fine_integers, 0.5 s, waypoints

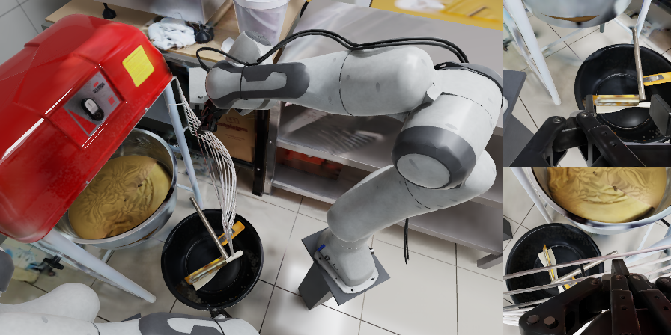R 426 -78 921, 15 49 -86, 96 -29 1, 0. L -31 109 743, 76 12 -64, 15 -99 -1, 58. Camera -186 27 1598, 51 -23 -83, -41 -91 0
42643,-7787,92089,-22150,-16526,-6088,0,-3062,10863,74258,-27718,-1940,-12966,5765

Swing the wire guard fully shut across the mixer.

44937,1419,91790,-21876,-15545,-7095,0,-3468,11621,76271,-27546,-2439,-13333,5741
